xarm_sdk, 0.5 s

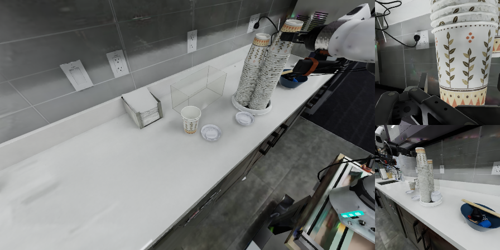R 511 -122 381, 78 -57 -27, 60 79 5, 87. Camera 271 601 579, 52 -43 -74, -63 -77 0
arm.set_servo_cartesian([510.8, -122.0, 381.1, 168.5, 74.0, 131.7])
arm.set_gripper_position(844)

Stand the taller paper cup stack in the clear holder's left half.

arm.set_servo_cartesian([539.0, -138.8, 379.1, 167.0, 73.5, 130.5])
arm.set_gripper_position(850)
